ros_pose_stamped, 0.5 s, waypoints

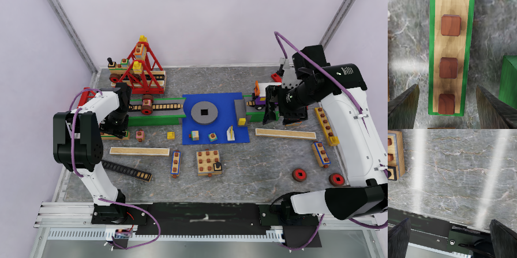R 249 -229 264, 32 24 -92, 10 -97 -22, 67. L 329 355 46, -3 50 -87, 100 4 -1, 47. Camera -110 4 850, 49 3 -87, 1 -100 -3
right_pose: {position: {x: 0.2490, y: -0.2294, z: 0.2644}, orientation: {x: -0.979, y: -0.029, z: -0.167, w: 0.117}}
right_gripper: {position: 0.0666}
left_pose: {position: {x: 0.3290, y: 0.3545, z: 0.0464}, orientation: {x: -0.671, y: -0.695, z: -0.177, w: 0.189}}
left_gripper: {position: 0.0467}

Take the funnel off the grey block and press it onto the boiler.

right_pose: {position: {x: 0.2369, y: -0.1594, z: 0.2028}, orientation: {x: -0.992, y: -0.025, z: -0.031, w: 0.119}}
right_gripper: {position: 0.0862}
left_pose: {position: {x: 0.3297, y: 0.3488, z: 0.0669}, orientation: {x: -0.675, y: -0.691, z: -0.185, w: 0.180}}
left_gripper: {position: 0.0471}
